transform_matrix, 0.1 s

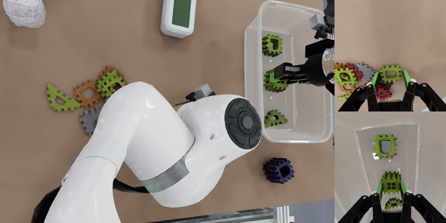R 592 -366 49, 1 0 -100, -9 -100 0, 47. L 458 -7 13, -2 9 -100, -80 -59 -3, 63. Camera 446 214 721, 8 -36 -93, -2 -93 36
right matrix: 0.995 -0.094 0.011 0.592 -0.094 -0.996 -0.001 -0.366 0.011 0.000 -1.000 0.049; gripper: 0.047
left matrix: 0.594 -0.804 -0.024 0.458 -0.800 -0.594 0.085 -0.007 -0.083 -0.031 -0.996 0.013; gripper: 0.063

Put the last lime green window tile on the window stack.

right matrix: 0.995 -0.095 0.012 0.592 -0.095 -0.995 0.001 -0.366 0.012 -0.002 -1.000 0.049; gripper: 0.066
left matrix: 0.595 -0.804 -0.016 0.459 -0.801 -0.594 0.078 -0.007 -0.073 -0.034 -0.997 0.012; gripper: 0.023
